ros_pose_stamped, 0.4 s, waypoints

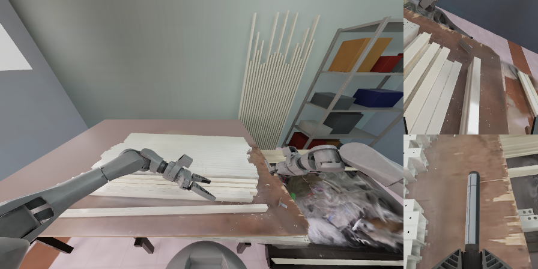R 520 -412 77, 52 2 -86, -10 -99 -8, 16. L 371 -16 132, -13 -87 -47, -91 -8 41, 118. Base. Camera 52 26 652, 84 0 -54, 0 -100 0
right_pose: {position: {x: 0.5203, y: -0.4124, z: 0.0770}, orientation: {x: -0.961, y: 0.059, z: -0.267, w: 0.024}}
right_gripper: {position: 0.0161}
left_pose: {position: {x: 0.3706, y: -0.0164, z: 0.1319}, orientation: {x: 0.699, y: -0.498, z: 0.231, w: 0.458}}
left_gripper: {position: 0.1184}
base: {forward: 0.0000, left: 0.0000, turn_left: 0.000}

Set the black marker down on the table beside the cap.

right_pose: {position: {x: 0.4983, y: -0.4123, z: 0.0815}, orientation: {x: -0.962, y: -0.039, z: -0.265, w: 0.044}}
right_gripper: {position: 0.0000}
left_pose: {position: {x: 0.3707, y: -0.0162, z: 0.1318}, orientation: {x: 0.699, y: -0.498, z: 0.231, w: 0.458}}
left_gripper: {position: 0.1166}
